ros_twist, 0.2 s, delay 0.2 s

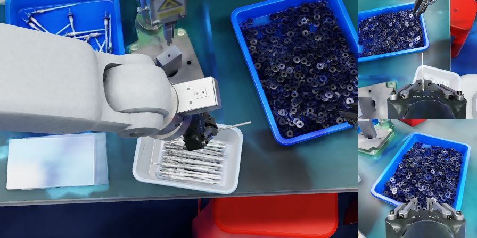R 445 -327 63, 49 40 -77, 62 -78 -1, 21. L 389 -75 125, 12 -42 -90, -99 -13 -8, 6. Camera 125 -11 1015, 30 0 -95, -1 -100 0

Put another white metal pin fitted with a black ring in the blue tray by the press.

right_twist: {linear: {x: 0.011, y: -0.027, z: -0.009}, angular: {x: 0.00, y: 0.06, z: 0.09}}
right_gripper: {position: 0.022}
left_twist: {linear: {x: 0.000, y: 0.000, z: 0.000}, angular: {x: 0.00, y: 0.00, z: 0.00}}
left_gripper: {position: 0.000}
